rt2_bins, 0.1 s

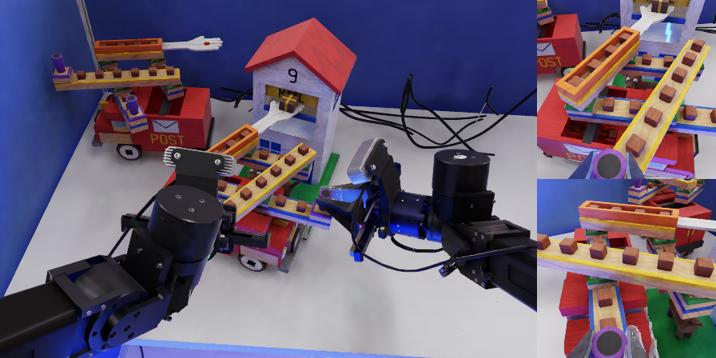R 441 -116 193, 46 84 -27, 88 -48 0, 18. L 400 46 225, 89 -16 -43, -19 -98 -1, 18. Camera 8 -6 701, 68 -4 -73, -2 -100 3

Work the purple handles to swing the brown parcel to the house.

0 123 131 128 128 128 119 210 128 129 128 127 128 127 209
